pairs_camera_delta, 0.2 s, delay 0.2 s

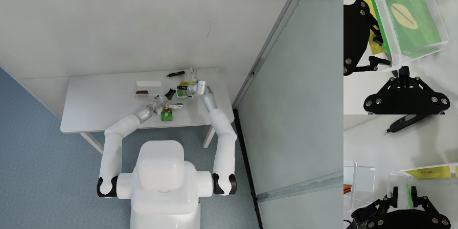R 62 -189 1436, -45 -13 88, 88 10 47, 23. L 19 -167 1450, 50 -48 72, -23 73 64, 0. Camera 1251, 0 -46 -89

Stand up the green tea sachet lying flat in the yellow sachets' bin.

R: position x=+1 y=+0 z=+2 rotation rx=+0.5 ry=+3.3 rz=-2.0 grip=-23 | L: position x=+0 y=+0 z=+0 rotation rx=+0.0 ry=+0.0 rz=-0.1
